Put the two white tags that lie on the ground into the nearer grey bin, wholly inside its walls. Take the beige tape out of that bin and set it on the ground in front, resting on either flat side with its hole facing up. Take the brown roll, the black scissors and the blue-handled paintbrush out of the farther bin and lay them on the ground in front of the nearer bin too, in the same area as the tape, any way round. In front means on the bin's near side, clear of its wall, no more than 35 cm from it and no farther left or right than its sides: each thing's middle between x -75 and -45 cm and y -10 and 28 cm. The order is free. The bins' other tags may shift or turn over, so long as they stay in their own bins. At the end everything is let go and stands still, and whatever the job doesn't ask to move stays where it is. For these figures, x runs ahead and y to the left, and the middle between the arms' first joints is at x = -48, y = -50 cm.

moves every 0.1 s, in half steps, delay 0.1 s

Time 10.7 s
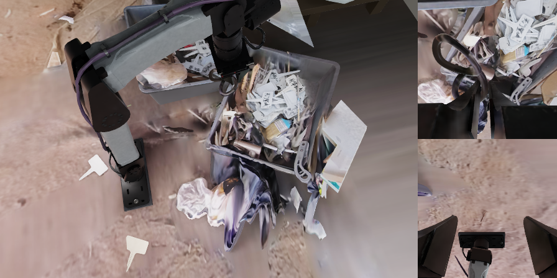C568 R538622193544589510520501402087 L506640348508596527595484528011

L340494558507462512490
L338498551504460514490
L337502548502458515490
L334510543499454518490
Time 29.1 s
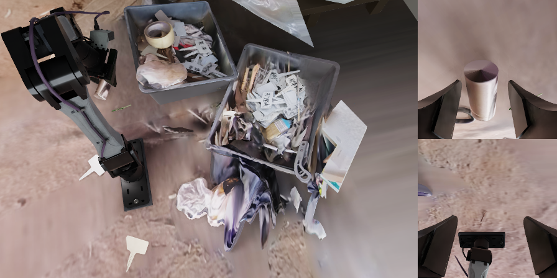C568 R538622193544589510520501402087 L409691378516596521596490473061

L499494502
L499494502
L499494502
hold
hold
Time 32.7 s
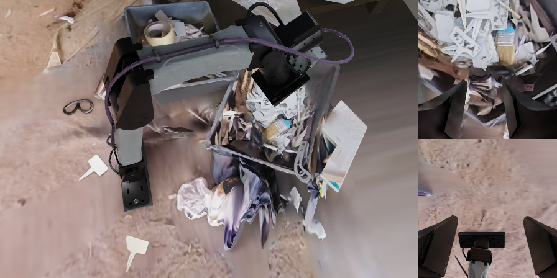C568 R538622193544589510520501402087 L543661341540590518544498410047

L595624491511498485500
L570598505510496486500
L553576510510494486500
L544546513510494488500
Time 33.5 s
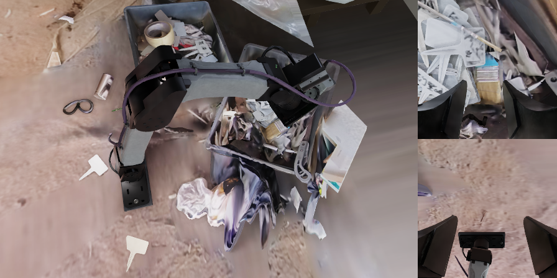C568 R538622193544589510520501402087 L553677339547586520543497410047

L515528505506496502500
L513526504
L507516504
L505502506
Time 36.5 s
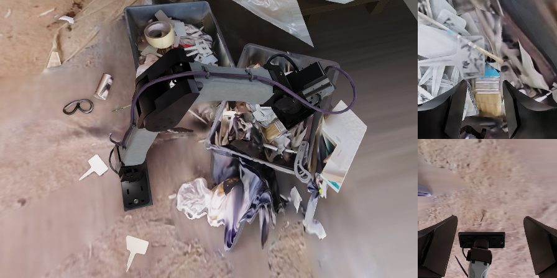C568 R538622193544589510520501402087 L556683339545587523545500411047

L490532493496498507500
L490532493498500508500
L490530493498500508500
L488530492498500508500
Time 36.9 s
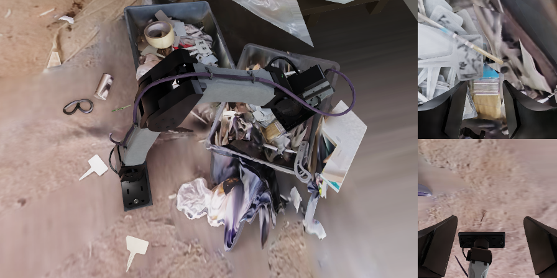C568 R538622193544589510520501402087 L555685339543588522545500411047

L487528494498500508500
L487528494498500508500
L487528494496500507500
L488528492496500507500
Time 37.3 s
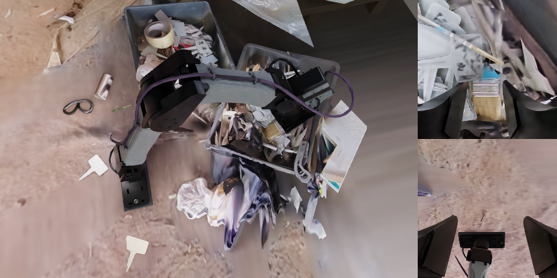C568 R538622193544589510520501402087 L555687339542588522545501411047

L487528494498500508500
L487528494498500508500
L487528494498500508500
L487530494498500508500
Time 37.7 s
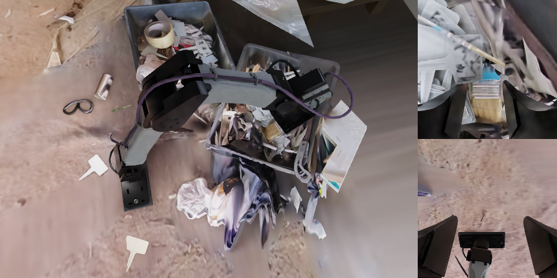C568 R538622193544589510520501402087 L555688339541589521545501411047

L487532494498500508500
L485536493497500510500
L485538493497500510500
L486538491495500509500
L486534491495500509500
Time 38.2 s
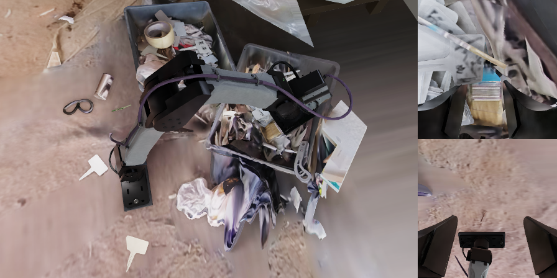C568 R538622193544589510520501402087 L554690339539590521545501411047

L500500500500500500500
hold
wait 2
L501502498500500500460
L501502498500500500460
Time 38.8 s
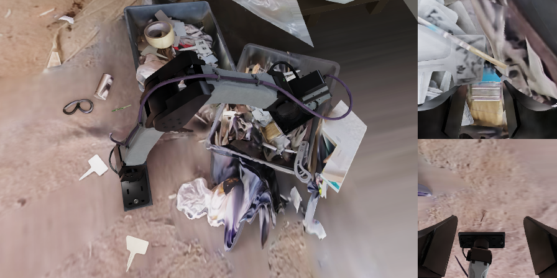C568 R538622193544589510520501402087 L554690338539590521545501411042

L501502498500500500460
L501502498500500500460
L501502498500500500460
L498500499497504503490
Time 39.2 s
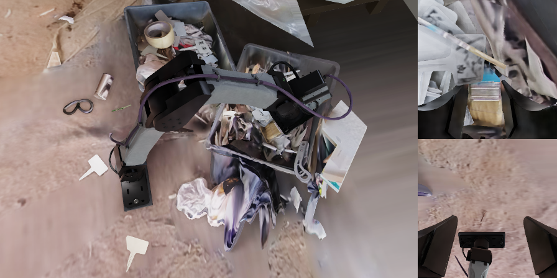C568 R538622193544589510520501402087 L554690338539590521545501411042

L496498501496508505490
L491494501491510514490
L485492502489512524490
L478488497484510533490
L469484493480508538490
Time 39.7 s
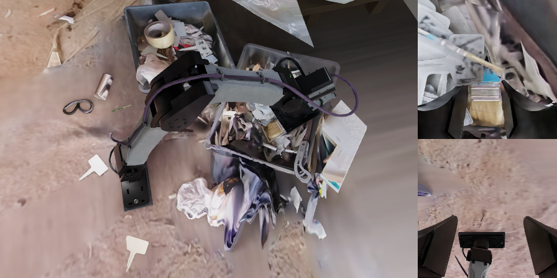C568 R538622193544589510520501402087 L556689339533593517543501410042

L455474484478506539490
L441462476478504539490
L426444467484500526490
L414430461488496517490
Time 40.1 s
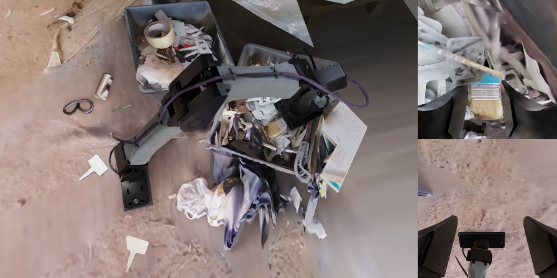C568 R538622193544589510520501402087 L555688338521597510542501409042

L407412461496494505490
L412392465504492495490
L430378475511494485490
L453370483516494476490
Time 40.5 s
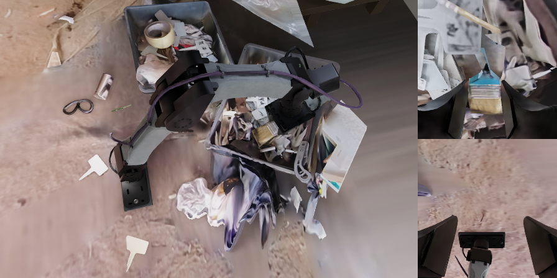C568 R538622193544589510520501402087 L545679332522597509543499410042

L469402491515496477490
L475440494511496485490
L483474501509496492490
L486486504506496495490
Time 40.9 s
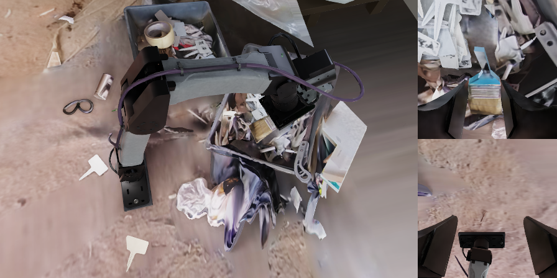C568 R538622193544589510520501402087 L542667330530594514544499410042

L490484505506496495490
L493482504504498495490
L493482504504498495490
L493482504504498495490
L493484504504498495490
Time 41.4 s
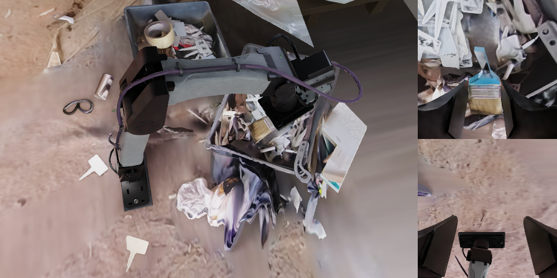C568 R538622193544589510520501402087 L542667331530594514544500410042

L495486503
L499492504
hold
L499504502
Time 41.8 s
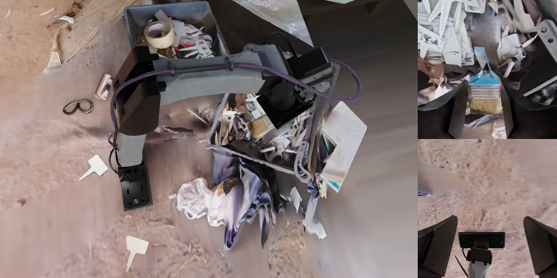C568 R538622193544589510520501402087 L541665331532593516545500411042

L499504502
L500504500
L498504499
L498504501
L499504502
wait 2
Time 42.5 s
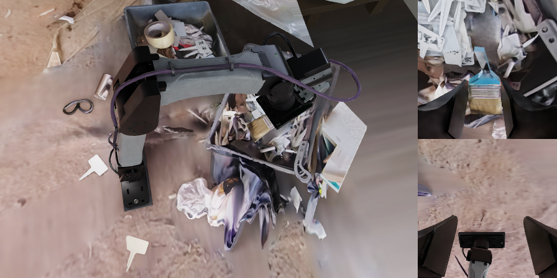C568 R538622193544589510520501402087 L541665331532593516545500411042

hold
L486482512500496500490
L471464527499492502490
L436436552499484504490
L402408573498478506490
L372394582498472506490
L357394578496472505490
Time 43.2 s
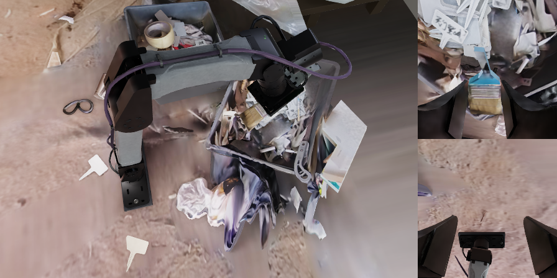C568 R538622193544589510520501402087 L531657342530593520556500417042

L345414563493472508490
L339430555490472512490
L333444545488470511490
L333450539486468510490
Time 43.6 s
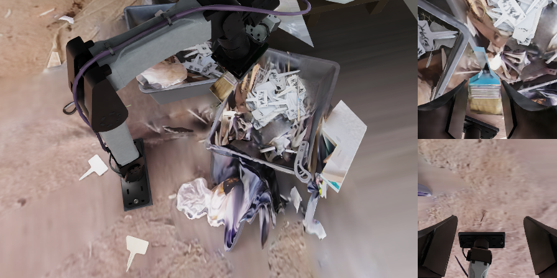C568 R538622193544589510520501402087 L507645357523593527573501432042

L332456530487466509490
L332462524486466506490
L333472520486464504490
L333478518485462502490
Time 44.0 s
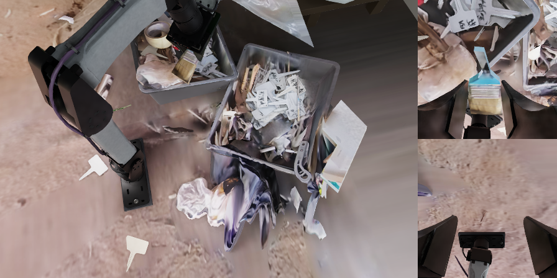C568 R538622193544589510520501402087 L480638367514594531588502453042

L338490517487460500490
L342498517488460498490
L347510520491460495490
L351518521494462494490
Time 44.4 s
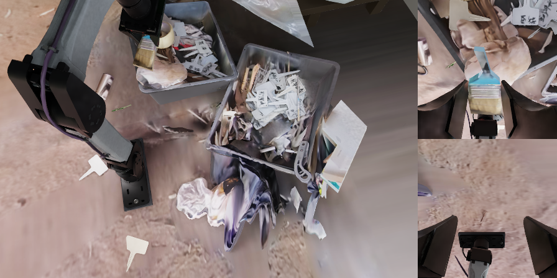C568 R538622193544589510520501402087 L451637374505594533598501482042

L356532525497464495490
L361542537502468494490
L366556549506472495490
L363566558508474494490
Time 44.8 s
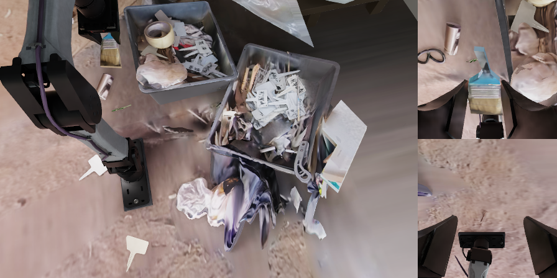C568 R538622193544589510520501402087 L425641377496594533600501509042

L363576558509476497490
L363580558513478498490
L365590553515480500490
L366596549516482503490
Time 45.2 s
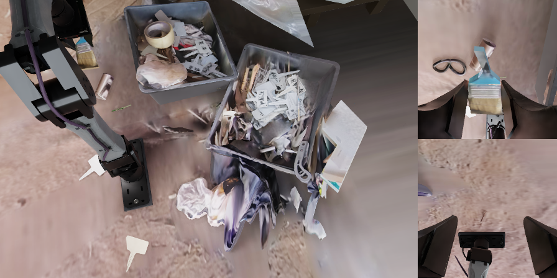C568 R538622193544589510520501402087 L402653382489593535596501528042

L374612541516484503490
L382622537516488503490
L405628531514492502490
L422626530513496504490
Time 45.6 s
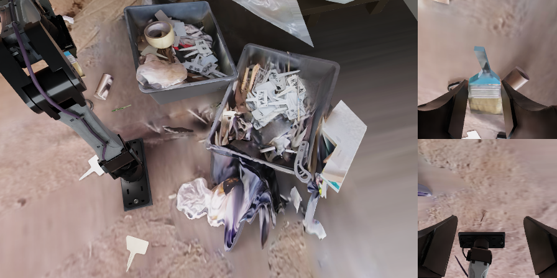C568 R538622193544589510520501402087 L383671384483592536591501541042

L447612530513500504490
L464598529513504504490
L475574526512506502490
L483558522510506501490
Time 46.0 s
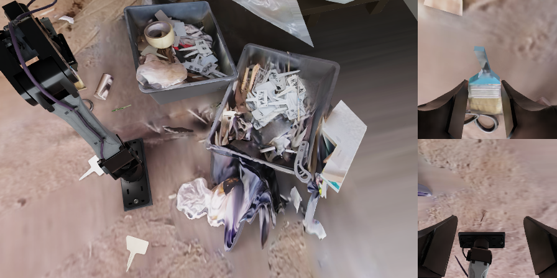C568 R538622193544589510520501402087 L377687385480590538590502543042

L488538517506506500490
L496526513504506499490
L496524511503506497524
L496524511503506497524
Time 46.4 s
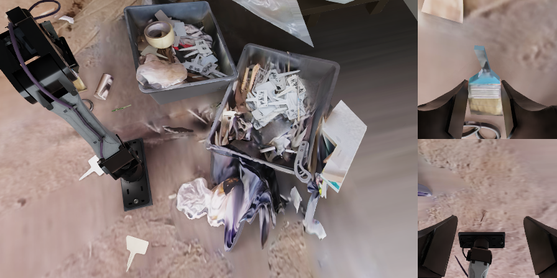C568 R538622193544589510520501402087 L376689386480589540590502543043

L496524511503506497523
L500524506501506496500
L502520501499504496500
L502512499
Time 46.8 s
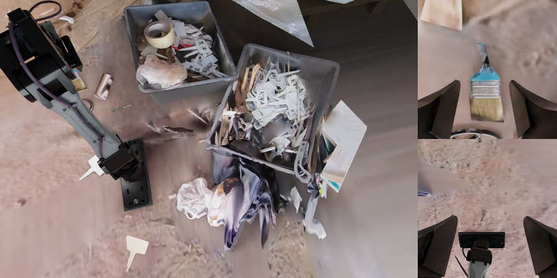C568 R538622193544589510520501402087 L376691387480589541591501542065

L503506497
L503504497
L503504497
L503502497
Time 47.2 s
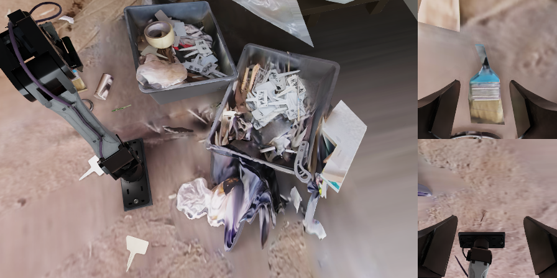C568 R538622193544589510520501402087 L376691387481589542591500541065

L501502496
hold
L501476496
L500448494
L490412457497482495500
L477376424498466493500
L470368380498444493500
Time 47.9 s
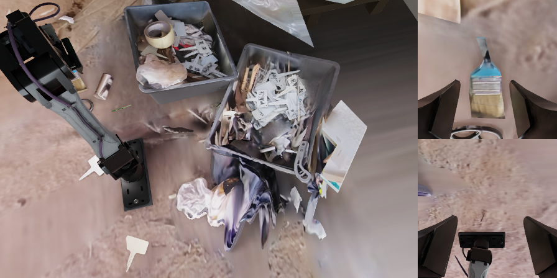C568 R538622193544589510520501402087 L375688382482591538589498545065

L472376353499428491500
L491412332495416488464
L511450315491410481464
L536480308488404478478
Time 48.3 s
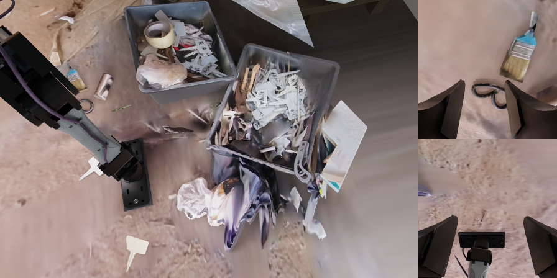C568 R538622193544589510520501402087 L368673360472590532566494575031

L548488310490400478500
L561492320491398483500
L570494327492394485500
L586504340494392486500
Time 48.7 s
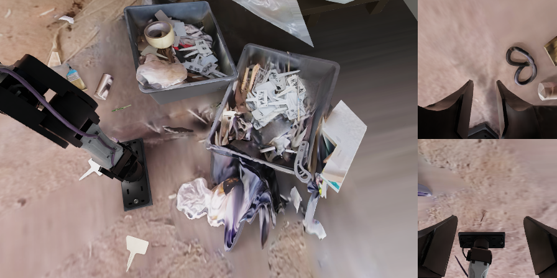C568 R538622193544589510520501402087 L375674331470594515521491597030

L599514348494392486500
L612530365493392488500
L618540379493392488500
L610554406493406489500
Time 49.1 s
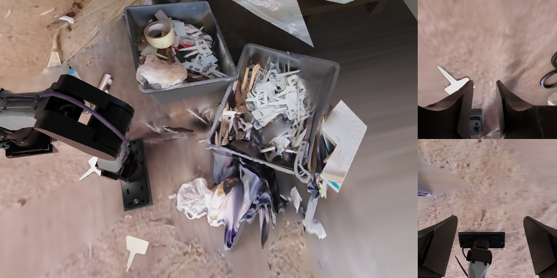C568 R538622193544589510520501402087 L390679309472596499467491594030

L598560427492418491500
L567554453491444495500
L538542470492462498500
L514520481493478502500
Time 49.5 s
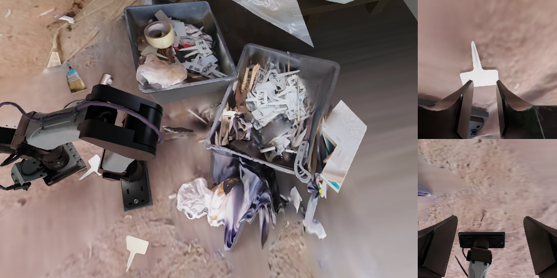C568 R538622193544589510520501402087 L404690302481598490439496579030

L498504485492486506500
L491494487491490508500
L493492488492492506500
L497492489492494506500
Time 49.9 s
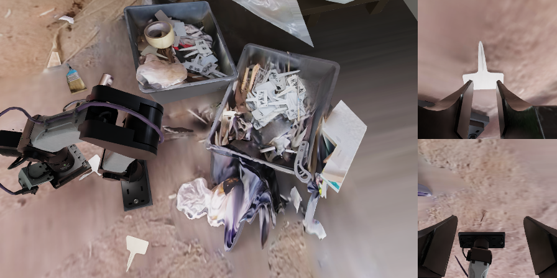C568 R538622193544589510520501402087 L404691301481598489436496577030

L497492489493494504500
L499494489494496505500
L500496492
L501496496
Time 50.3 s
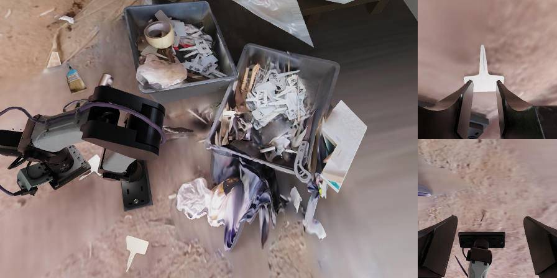C568 R538622193544589510520501402087 L403690300479597486435496576030

L504498499
L504500499
hold
hold
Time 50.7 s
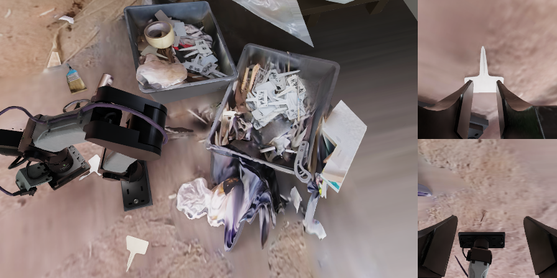C568 R538622193544589510520501402087 L403690300478597486434496575030

L502506501
L501512498
L501512498
L501516496501498498500
L495518496
L495516496
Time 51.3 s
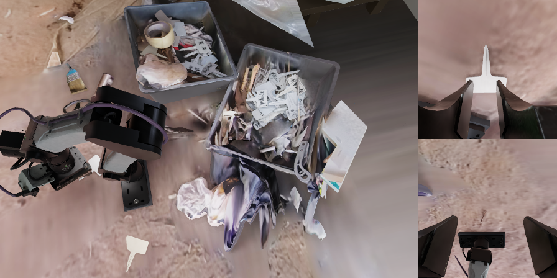C568 R538622193544589510520501402087 L404692299480597485434498575030

L492518498
L492518500
L492516500
L492518500
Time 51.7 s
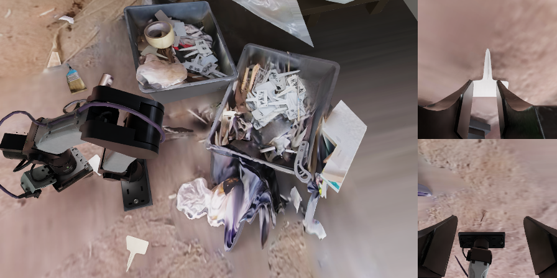C568 R538622193544589510520501402087 L405694299480597485433498574030

L492518500
L494516500
L494512500
L492508500
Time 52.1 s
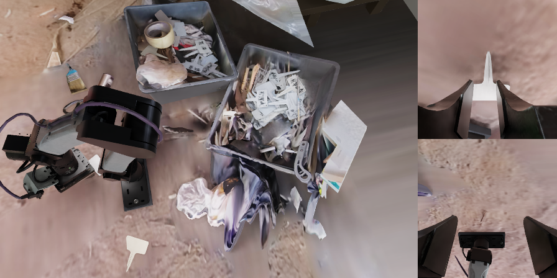C568 R538622193544589510520501402087 L405695299480597485433498574030

L494508500
L494508500
L496512501
L496516501
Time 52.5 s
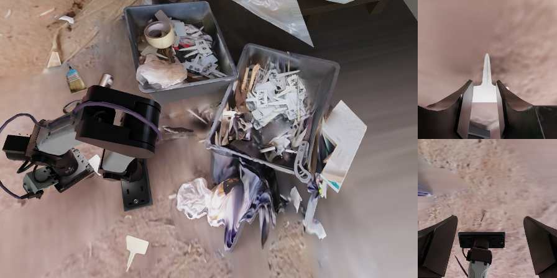C568 R538622193544589510520501402087 L404696299480597485433498574030

L498516501
L496514501
L494514500
L500500500500500500500
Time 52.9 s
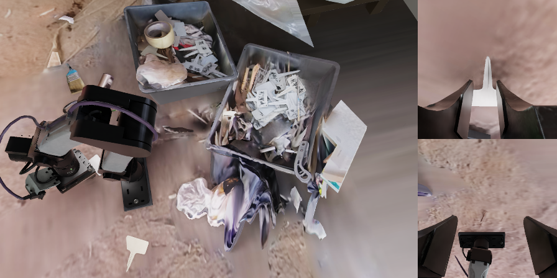C568 R538622193544589510520501402087 L404698299480597485433498574030

hold
hold
hold
L500502500500500500470
L500502500500500500470
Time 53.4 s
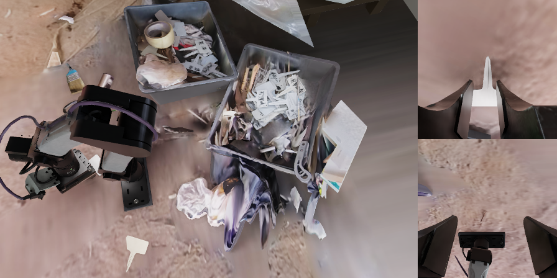C568 R538622193544589510520501402087 L404698299480597485433498574016

L500502500500500500485
L500502500500500500490
L500502500500500500490
L500502500500500500490
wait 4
L498480501
L493460502500502500490
L479416513501510498490
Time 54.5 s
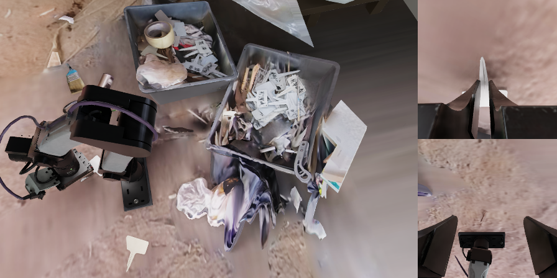C568 R538622193544589510520501402087 L404698299480597485433498574011

L463374524500520500490
L456348547501534498490
L472348565500546492490
L491364583498558485490
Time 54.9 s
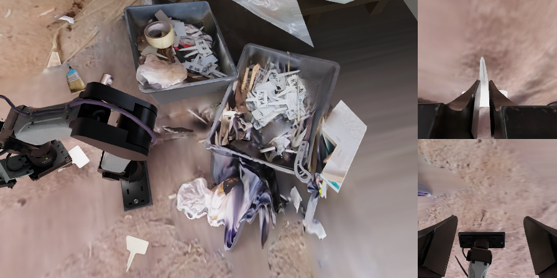C568 R538622193544589510520501402087 L392677305471595489444493582011

L502374597497566482490
L519390617498576485490
L530400628498580487490
L551414635499584489490
